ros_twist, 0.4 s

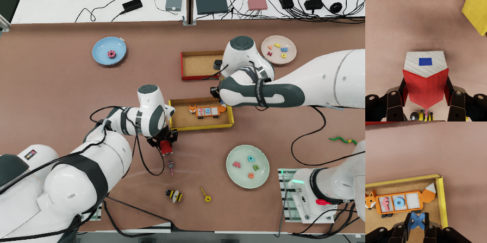R 375 -148 128, -4 -1 -100, -9 -100 1, 23. L 172 125 46, -37 -9 -92, 23 -97 0, 52. Camera -12 26 938, 33 2 -94, -1 -100 -2

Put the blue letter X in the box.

right_twist: {linear: {x: -0.013, y: 0.014, z: -0.181}, angular: {x: -0.01, y: 0.02, z: 0.06}}
right_gripper: {position: 0.000}
left_twist: {linear: {x: 0.001, y: -0.001, z: -0.002}, angular: {x: 0.00, y: 0.00, z: 0.00}}
left_gripper: {position: 0.012}
